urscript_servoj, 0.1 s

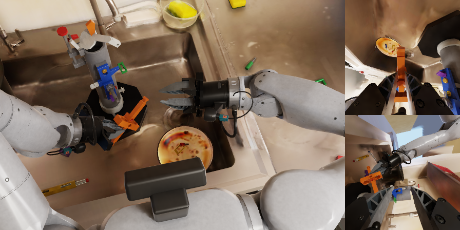R joints -9 -13 -19 -116 -19 -36 -19, 346 -48 352, 21 98 -4, 18 1 98, 37. L joints -41 -74 93 -118 61 32 26, 353 73 212, 18 -71 -68, 88 42 -21, 14. Camera -71 19 1115, 43 -9 -90, -21 -98 0
servoj([-0.1525, -0.2236, -0.3329, -2.0261, -0.3341, -0.6348, -0.3392]) # right
rq_move(141) # right
servoj([-0.7183, -1.2959, 1.6147, -2.0635, 1.0706, 0.5596, 0.4475]) # left
rq_move(212) # left

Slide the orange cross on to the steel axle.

rq_move(144) # right
servoj([-0.7662, -1.4020, 1.6652, -2.0587, 1.2135, 0.6935, 0.3555]) # left
rq_move(255) # left
